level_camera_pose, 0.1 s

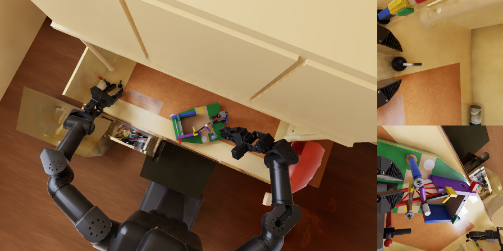R 182 981 79, -63 73 27, -30 -55 78, 17. L -424 1105 360, 43 52 74, 87 -1 -50, 45. Camera 1126, 0 99 12, 100 0 0
R545745270437573527470445578017 L394776340543552574587499450045

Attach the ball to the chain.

R545745270437573527470445578018 L394776341543552574587500450045
